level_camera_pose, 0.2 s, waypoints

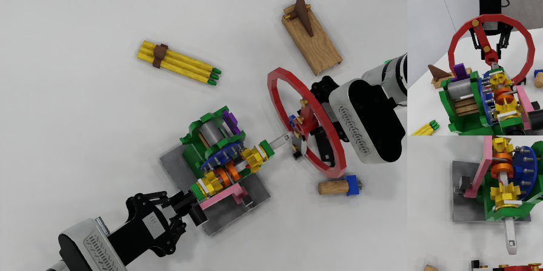R 155 828 255, -42 91 3, -51 -26 82, 26. L -34 836 133, 66 48 58, 52 26 -81, 16. Camera 935, 0 96 27, 100 0 0
R539707314458591503449474582026 L491709283566548558552526419016

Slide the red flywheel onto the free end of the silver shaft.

R538707312458591502448474582000 L491709283566548558552526419000
